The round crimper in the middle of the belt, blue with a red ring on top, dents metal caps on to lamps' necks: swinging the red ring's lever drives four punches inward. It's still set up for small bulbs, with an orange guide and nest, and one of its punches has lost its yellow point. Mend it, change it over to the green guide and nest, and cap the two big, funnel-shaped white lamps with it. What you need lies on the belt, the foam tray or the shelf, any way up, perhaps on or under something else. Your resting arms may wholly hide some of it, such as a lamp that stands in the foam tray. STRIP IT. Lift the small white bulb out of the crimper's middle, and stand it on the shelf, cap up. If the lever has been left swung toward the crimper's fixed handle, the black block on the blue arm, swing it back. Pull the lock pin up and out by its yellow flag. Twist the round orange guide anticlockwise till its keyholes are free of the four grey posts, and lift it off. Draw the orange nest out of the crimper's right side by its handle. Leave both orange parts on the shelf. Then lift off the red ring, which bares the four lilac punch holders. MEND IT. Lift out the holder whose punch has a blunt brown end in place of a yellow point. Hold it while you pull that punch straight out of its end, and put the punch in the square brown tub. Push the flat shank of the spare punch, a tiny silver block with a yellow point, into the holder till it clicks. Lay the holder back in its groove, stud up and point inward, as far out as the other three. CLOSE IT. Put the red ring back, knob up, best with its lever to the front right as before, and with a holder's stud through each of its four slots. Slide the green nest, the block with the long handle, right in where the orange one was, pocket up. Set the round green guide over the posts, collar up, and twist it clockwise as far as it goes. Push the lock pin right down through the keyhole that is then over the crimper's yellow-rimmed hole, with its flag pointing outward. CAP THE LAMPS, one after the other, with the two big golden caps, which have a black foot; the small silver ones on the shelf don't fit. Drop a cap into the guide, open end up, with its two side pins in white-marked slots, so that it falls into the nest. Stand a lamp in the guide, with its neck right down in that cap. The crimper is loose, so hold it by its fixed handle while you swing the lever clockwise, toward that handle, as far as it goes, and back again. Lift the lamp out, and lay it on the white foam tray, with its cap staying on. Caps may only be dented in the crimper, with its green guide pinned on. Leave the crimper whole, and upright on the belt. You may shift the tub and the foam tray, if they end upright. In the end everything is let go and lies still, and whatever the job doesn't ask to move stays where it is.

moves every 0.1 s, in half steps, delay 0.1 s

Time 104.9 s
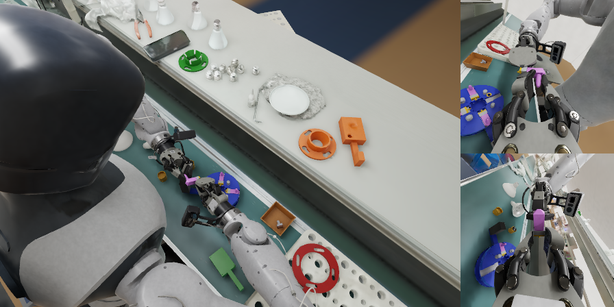C559 R474702344437505577537414535021e539657232 L466699341558500418430449450010e404626402

R495498497 L505502509
R495498497500498500519 L504502507
R495498497500498500519 L504502507
R496498498501500502515 L502500506
hold
hold
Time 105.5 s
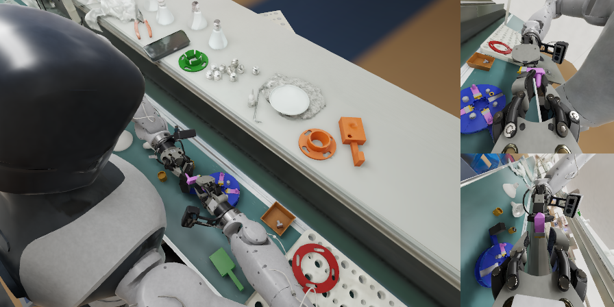C559 R474702343437504577537414535038e539657232 L467699343559500419430450449010e404625402

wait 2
R508498488
R518498477
R534502466497502500500 L504508499504500505491
R542502460496502501500 L507516499511498509491
R551514462482508507500 L514528498521496522491
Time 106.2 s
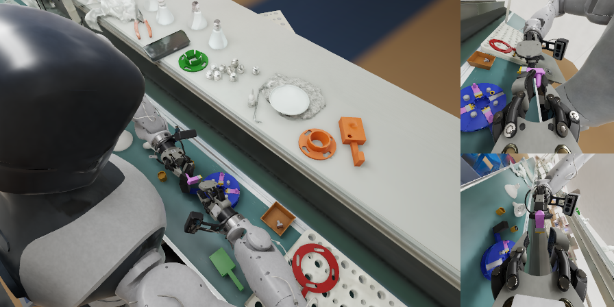C559 R477702338436504577537415536038e537655227 L467701343559504420432450447010e405624401

R558528467471514512500 L520540496529496531491
R562534468463516515500 L522542495533496533491
R565538469460516518500 L522546495534494534491
R568538469460518518500 L522546495534494534491
R569540468459520516500 L520546493534496534491e551450449
